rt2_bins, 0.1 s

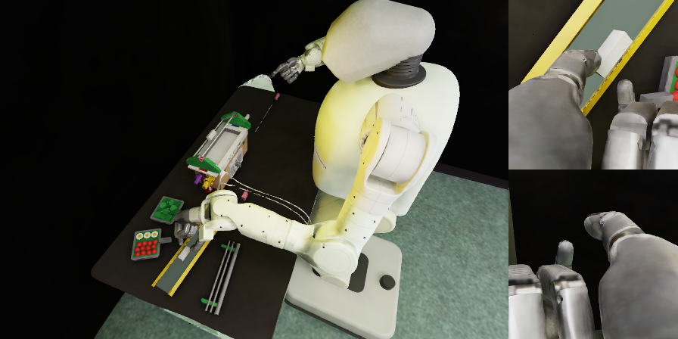R 443 -420 216, 36 92 14, -51 7 86, 24, tips -31 -80 198, -27 -108 197, -15 -76 100, 4 -80 92, 22 -87 79. L 483 412 39, 9 64 -76, 99 -15 -1, 30, tips -34 85 195, -33 122 194, -12 79 98, 5 80 91, 24 86 80. Camera 148 690 863, 22 -61 -76, -94 -34 0

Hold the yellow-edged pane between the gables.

0 128 128 128 128 128 128 184 128 128 128 128 128 128 128 128 128 128 128 128 128 128 128 128 130 127 128 128 129 171 128 128 128 128 128 128 128 128 128 128 128 128 128 128 128
